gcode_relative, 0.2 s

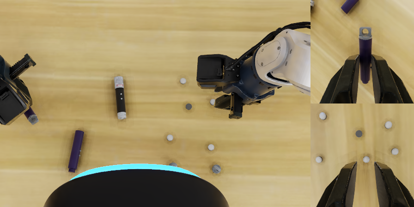R 263 -97 32, 1 38 -93, 100 -7 -1, 20. L 242 173 54, -16 -34 -93, -62 76 -17, 12. Camera 0 1 842, 30 -1 -95, 1 -100 1

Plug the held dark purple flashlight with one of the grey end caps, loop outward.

T2 G91 G1 X-0.5 Y11.2 Z-3.5 A2.5 B-1.1 C-7.3 S0.0
